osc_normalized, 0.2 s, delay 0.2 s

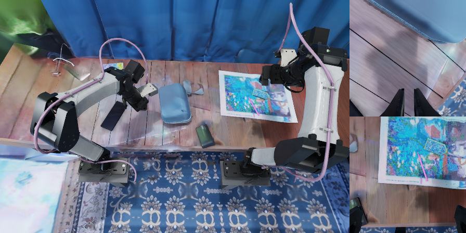R 269 -357 310, 45 -1 -89, -2 -100 0, 90. L 243 148 130, 9 -29 -95, -75 -64 13, 9. Camera -189 20 854, 47 -1 -88, 2 -100 2

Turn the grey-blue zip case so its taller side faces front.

[0.000, 0.000, 0.000, 0.000, 0.000, 0.000, -1.00, 0.000, -0.027, -0.075, 0.000, -0.001, -0.012, 1.00]
